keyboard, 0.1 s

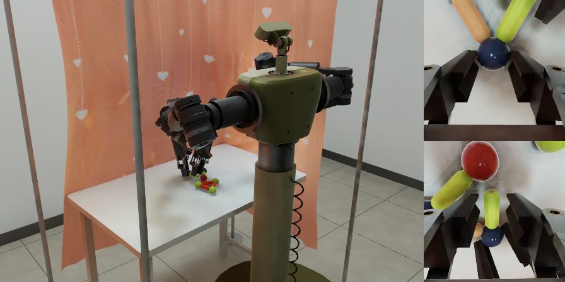R -71 820 1820, -24 97 -1, -60 -16 -78, 29. L -126 831 1854, 17 98 9, -15 12 -98, 33. Camera 863, 0 34 94, 100 0 0

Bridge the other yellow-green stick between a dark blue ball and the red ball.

R> r3 s2 z2 L> x10
